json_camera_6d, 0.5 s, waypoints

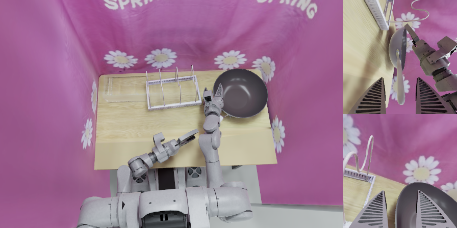R 236 -147 1326, 15 -66 74, 91 -21 -37, 74. L 120 109 1237, 85 -42 33, 10 -47 -88, 74. Camera 1327, -1 -35 -94
{"right": {"position": [0.236, -0.147, 1.326], "rotation": [-0.395, -0.724, -0.566, 0.907, -0.208, -0.367], "gripper": 0.074}, "left": {"position": [0.120, 0.109, 1.237], "rotation": [-0.521, -0.775, 0.357, 0.103, -0.472, -0.876], "gripper": 0.074}}

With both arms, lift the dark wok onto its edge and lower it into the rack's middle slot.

{"right": {"position": [0.244, -0.140, 1.350], "rotation": [-0.381, -0.769, -0.514, 0.909, -0.208, -0.362], "gripper": 0.074}, "left": {"position": [0.145, 0.105, 1.240], "rotation": [-0.525, -0.776, 0.351, 0.104, -0.468, -0.878], "gripper": 0.075}}
